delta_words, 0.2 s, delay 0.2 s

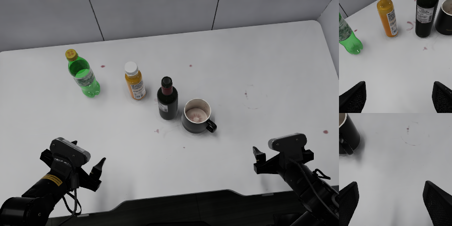R 251 797 195, -17 73 66, 97 1 24, 73. L -212 731 164, 27 71 65, 87 12 -48, 75. Camera 968, -2 94 35, 100 2 0

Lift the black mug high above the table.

R left 46 down 27 away 17 tipnear 4 ccw 1 tipright 1 close 15 L right 39 up 4 away 29 tipnear 4 cw 13 tipleft 3 close 17
